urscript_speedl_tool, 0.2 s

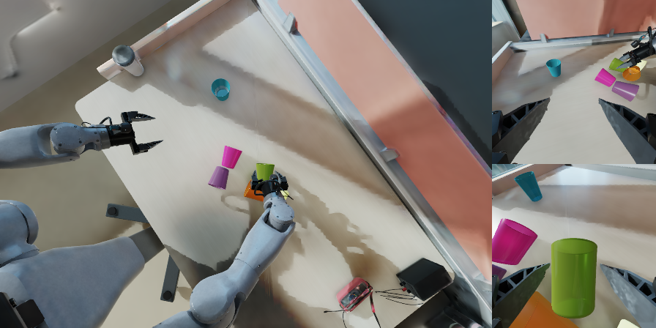R 81 960 41, -10 74 67, 99 17 -3, 82. L -315 813 182, 75 60 28, 35 0 -94, 83. Camera 997, 0 100 8, 100 0 0

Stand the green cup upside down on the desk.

speedl(in_tool([0.000, 0.003, 0.001, 0.02, 0.00, 0.02]), a=5) # right
rq_move(24) # right
speedl(in_tool([0.000, 0.000, 0.000, 0.00, 0.00, 0.00]), a=5) # left
rq_move(0) # left
